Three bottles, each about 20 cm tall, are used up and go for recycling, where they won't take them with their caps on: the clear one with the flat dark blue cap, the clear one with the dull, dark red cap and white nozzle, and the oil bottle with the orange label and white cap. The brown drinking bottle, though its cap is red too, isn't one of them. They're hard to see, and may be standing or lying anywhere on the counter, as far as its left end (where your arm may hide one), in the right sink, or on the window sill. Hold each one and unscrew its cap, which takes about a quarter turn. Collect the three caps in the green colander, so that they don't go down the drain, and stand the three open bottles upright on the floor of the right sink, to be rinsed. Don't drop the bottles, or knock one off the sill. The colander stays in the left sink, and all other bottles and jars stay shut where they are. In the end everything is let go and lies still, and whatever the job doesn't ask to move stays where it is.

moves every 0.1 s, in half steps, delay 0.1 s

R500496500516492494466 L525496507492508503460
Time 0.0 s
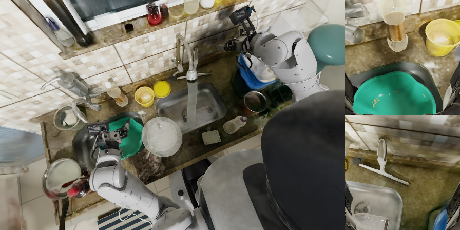C572 R558628378457559569585500553121e645638307 L434657297487528595599505512121e489682194

R499492497532484486466 L551494513487518505460
R501494494546478479478 L577484523483526510460
R501496492556474476495e565498461 L592484525478530510472
R502500490558472473500e572490455 L602478527477534512484e406468496
R506502492559472469500 L603482525477534514494e392456498
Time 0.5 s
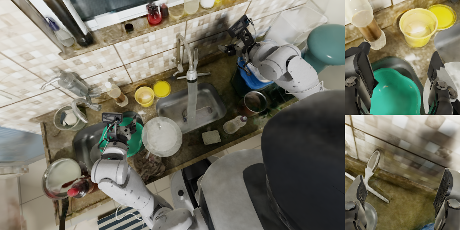C572 R557624377449532580569461561088e655638301 L453655301506545589599510489062e478679197

R507500490559472471500 L604490521476536516500
R507502488559472471500 L607486520477536514500
R507500488559470469500 L606484518479534513500e417444551
R507502490557470468500 L604486517482532512500e412428547
R510502493557472468500 L600494511481532514500
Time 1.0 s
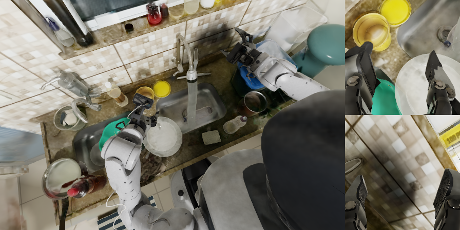C572 R557621373430502572538416539088e668633291 L480652305525563573589514457061e456666205

R510500491557472468500 L601494509482532512500
R511498490557472470500 L602492505484530511500e447420566
R513496490557472470500 L600494502486530511500e459420569
R513494490557472468500 L597498499486530511500
R513490490559470469500 L597498497486528511500
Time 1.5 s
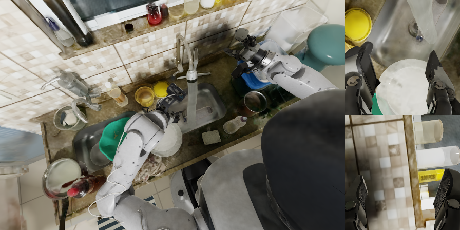C572 R558619368411492546505400492088e671629288 L506651306537576554572513432061e445648222

R512488488559470469500 L601496494489528510500e499430582
R509490489559470471500 L599496493488528512500e508428582
R508488486559470471500 L598496490487526514500
R510488487559470471500 L599496489487526514500
R509488484559470471500 L600496485487526514500
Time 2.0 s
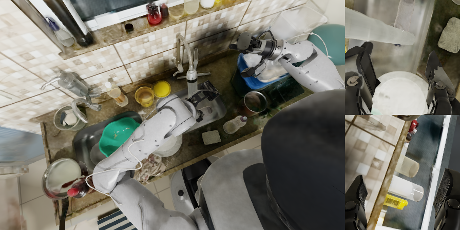C572 R561619364401504514488421440088e668629292 L532650303540585534552509415061e450632243

R508490486559470471500 L600496485489524515500
R507496484560468472500 L601496483488522517500e565414576
R506500485561468474500 L600496480488522519500e578410571
R505512485561466474500 L599494482489522521500
R505522485563466475500 L603494479489522521500
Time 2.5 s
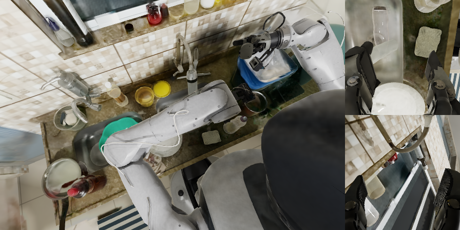C572 R564621359405529493497469405088e661628299 L558649298532594515533504406061e467614262

R503528488557470479500 L598496480489520519500e605420539
R503534488552472481500 L589496482490516518500
R502526490537478486500 L561498490494510513500
R500516491523486493500 L541500492497508507500e551456503
R497506497512494499500 L516500498498504504500e522466499
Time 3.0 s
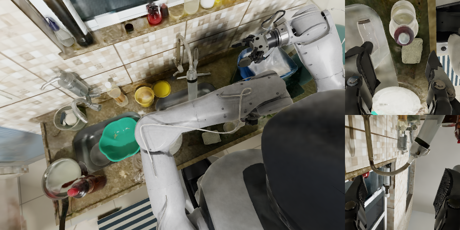C572 R565628357413549489517509402088e656629303 L577648293522597503519499402061e488600270

R491502496 L503498503
R496502498
hold
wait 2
L500524500
L502546501503500499500
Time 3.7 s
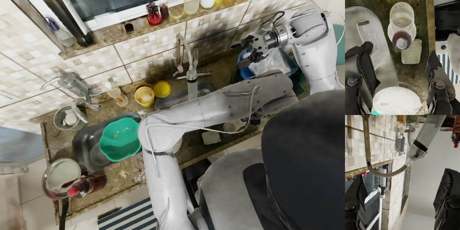C572 R564628357413547489518509402088e654634304 L578649294521598504519500402061e490597269

L500550500e495494498
L500542500e498480495
L498526504501500503485
L500518500499500502485
L503510499500500500460e502474495
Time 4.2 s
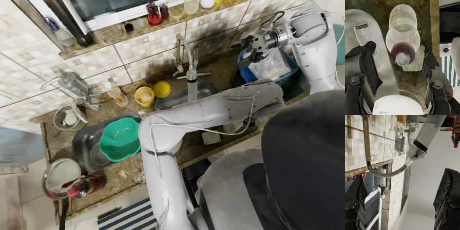C572 R564628357413547489518510402088e654634304 L578658294521598505519501402047e490595269

L502506501500500500460e502464490
L496500505504500502467
L497500503502500501471
L497500501500500500471
L497500501500500500471
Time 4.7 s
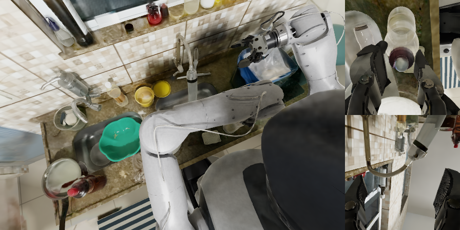C572 R564628357413547489518510402088e654633304 L578659294521598505519501402030e490591268

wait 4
R493500490499500497500 L500486500
R486498481498500495500 L500470500
R465500456497498492500 L487438505499498497490
R449504436498496490500e510482498 L469418511500496496490e472446475
R439508421499492493500e510482498 L421430520501490492490e427450462
R443516421500494491500 L380452524503486493490
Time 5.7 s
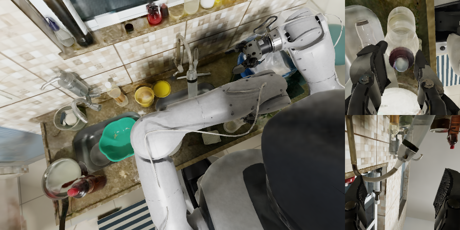C572 R554628344416552486521507402088e654632304 L571646295525597505521499402030e482586263

R441516420498494495500 L359470519502484495490
R439514419499494497500 L363476510502484495490
R436512417e493496506 L362482507502482495490
R433508414e489492510 L360484506504482495490e404498415
R429510417 L365490509503482497490e418498412
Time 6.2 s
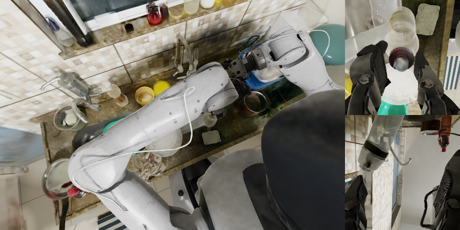C572 R538631324417554483523505403088e652631305 L535640298528595511535500406030e456586247

R422510418500500500500 L370490509503482497490
R422514429501502503500 L384494506503484497490
R425520441e494410519 L395496505503484497490
R432534466504504502500 L401500502503484497490
R430536476505504504500 L397500505503484497490e469506436
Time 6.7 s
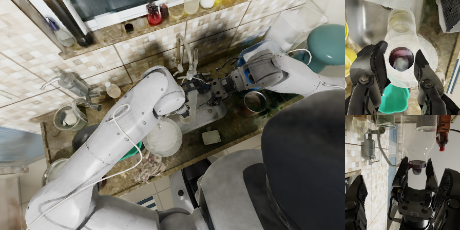C572 R517634308415550485521505402088e646620310 L506639300528594518548502412030e441588229

R439540484505504502500 L411498505503486499490e478498445
R448538488507502503500 L421494505504486500490
R473524497 L457496503503494499490
R493512501 L486498503
R499500506
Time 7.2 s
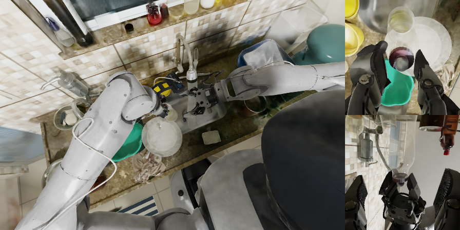C572 R507641305413548487520510402088e640602312 L491639300528594522554504416030e436590219

R499500506
R499500506
R499500506
hold
hold
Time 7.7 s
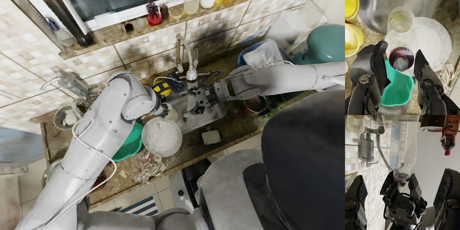C572 R507641306413548488519510402088e638601312 L491639300528594522554503416030e436590219

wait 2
R471514496
R444528493
R437538485
R438538486 Le505480493
R449532487e433470503 Le508476492
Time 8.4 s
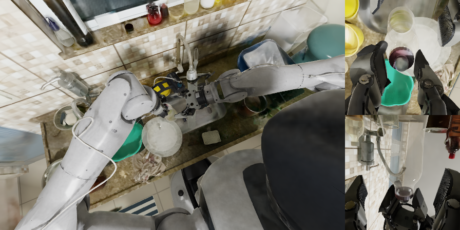C572 R495646305413548489518510402088e628599314 L491639300528593521554503416030e437589219

R459526489e442464499 L497496501
R476518496502500496481
R484512497501500498481
R492506499501500498460e480472491
R496504498501500498460e481462488 Le508476492
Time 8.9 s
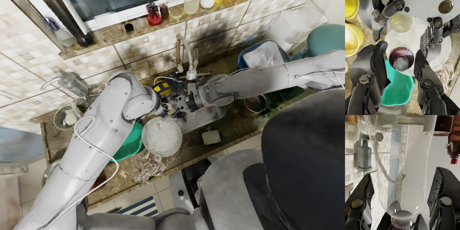C572 R489650303413548488518508402060e618594314 L491639300528594522555503416030e437586218

R499502502504508500460 L500500500498484499490e507474488
R499500502504516502460 L500498500496470498490
R501502498503526503460e485464485 L502500496494456493490
R500500500505534504460e477458483 L501500498494444493490
R503502499508534501490 L502502496492442492490
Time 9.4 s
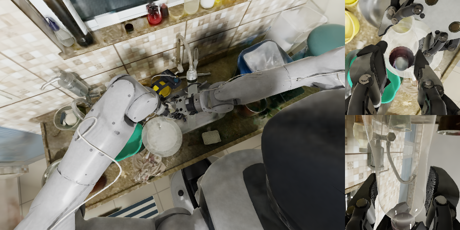C572 R489650305412546508498512401059e614588312 L491638301523594527579498439030e438583216

R503500499505534502490 L502502496492442492490
R501500498505536504490 L501500498492440492490
R500500496504536506490 L500502496492440494490
R501502494503530503490e455508498 L498496495493448495490
R499502493501524503490e457502494 L498488495495458496490
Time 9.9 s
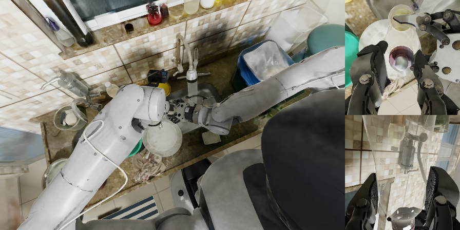C572 R490651306418542539464515408059e606588312 L492637301514594531599489490030e439581216

R498498495502512501490 L496492498498478499490
R495498491
R497498497
hold
hold
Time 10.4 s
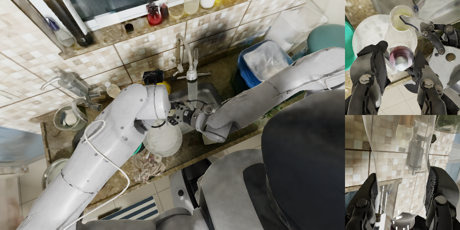C572 R489651306420542544459516410059e602588311 L492636300512594531599488499030e440579216

hold
hold
hold
hold
R502510501 L499484497
R502518501 L500468496
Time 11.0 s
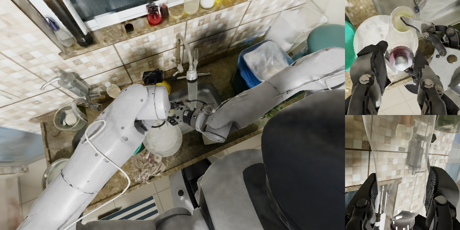C572 R489651306420542543459516410059e602588311 L492636300511595531599488500030e440579214

R508532526504498502490 L472470490501506503490
R514540548507496503490e509494500 L444482482502514505490
R520544565507496503490e513492499 L417540479503516508490
R518538564509494504490 L408588480504518511490
R512544553504494506490 L412620472499518508490
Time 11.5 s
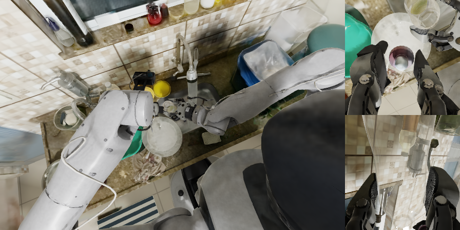C572 R491659315416536541464519409059e603590312 L477640296509594532599496486030e437584206

R508556541498494505490 L418622473499518508490
R505562528495492507490 L418622473499518508490
R504564526494492508490 L421622472499518508490
R502568520493492506490 L419622471499516508490
R498568519491492505490e481534505 L415622469499518508490
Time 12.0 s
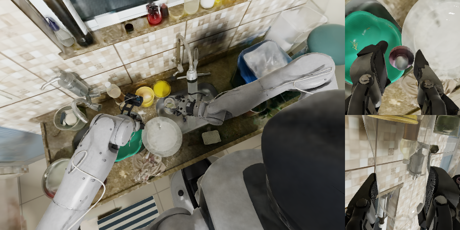C572 R491673322411531532471514405059e603599315 L455670291506594533594506468030e432598196

R492560518489490504490e475526502 L412622466499518508490e495550472
R489558519489488500490 L411620463499518508490e496544479
R487552525488488497490 L408614462497520507490
R485548529489486495490 L402610459495522507490
R489552526491488496490e467522496 L393606471487524505490
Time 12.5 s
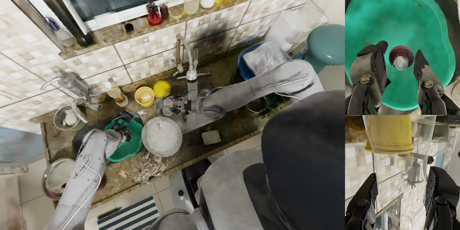C572 R488686327407533518482502402059e599607316 L432698284505594533584513448030e431607196

R493560521493492495490e461528494 L390604482476528505490
R497570507 L410606506473524508490
R499570502 L433614519470518509490e519558641
R502556495 L471600516479512504490e520564598
R501536494e475518491 L494582508493502501490
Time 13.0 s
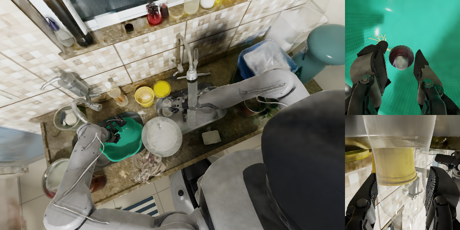C572 R487701330408536514485500401059e592614315 L413723286506599512572504431030e432613217

R499518497e477504492 L501556498
R502514496 L501536498
R500506500 L499516502
R503504499 L498506499
hold
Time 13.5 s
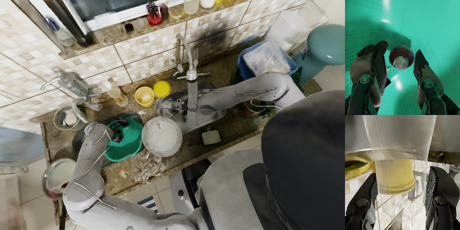C572 R486703330408536514485500401059e590616314 L413732286506599511572503431030e435619224

hold
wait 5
R500504500 L500500500500498500532
R500508500 L500500500500498500532
R500510500 L500500500500500500526
R498510499 L503500499500500500507
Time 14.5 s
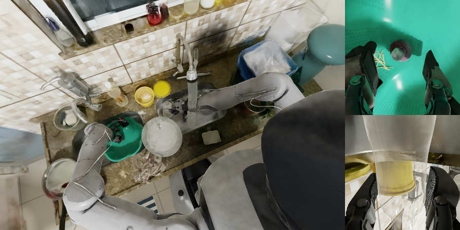C572 R487704330408536514485500401059e590617314 L413732286506599511572504431060e435619224

R498510499 L503500499
R500500500 L500500500
R500500500 L500500500
hold
hold
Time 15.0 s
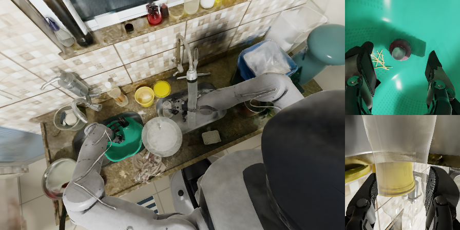C572 R486704330408536513486500401059e589617314 L413732286506599511572503431060e435619223

R499500502499500502525
R499500502499500502525
R500502500500500500520
R500502500500500500505
hold
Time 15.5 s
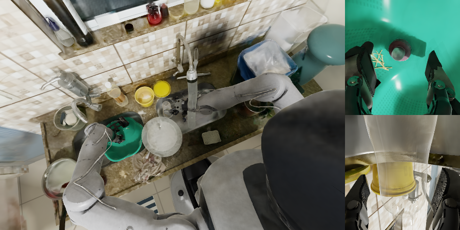C572 R486704330407535513486499401082e590616314 L413732286506599511572503431060e434619223

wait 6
R503484499 L500484500
R505470498 L499468497
R513438499499500497500 L497430497
R522416501498502495500 L497400497
R546418514484498478500 L505406493511498496500
